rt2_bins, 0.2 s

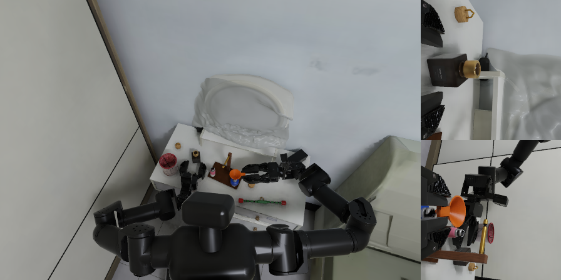R 362 -165 126, 3 99 -16, 100 -3 -1, 16. L 496 78 28, 97 -19 -17, -19 -98 0, 64. Camera -157 -5 1175, 57 0 -82, -3 -100 -2

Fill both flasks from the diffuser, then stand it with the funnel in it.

0 128 127 128 128 128 128 255 128 128 128 128 128 128 57
